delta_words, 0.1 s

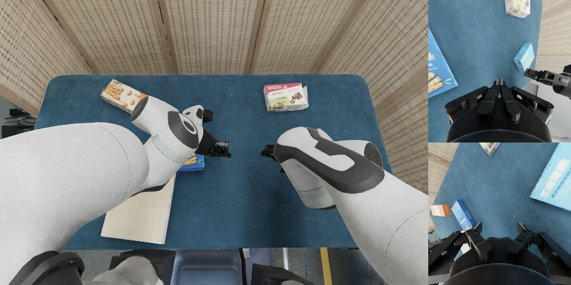R 202 743 211, -37 90 23, 77 44 -47, 85. L 47 731 231, 65 75 -10, 75 -66 -8, 1. Camera 873, 1 94 35, 100 -1 0

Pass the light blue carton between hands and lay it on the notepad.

R right 32 up 4 near 10 cw 2 close 1 L right 41 down 5 away 19 tipaway 1 ccw 1 tipright 2 close 1
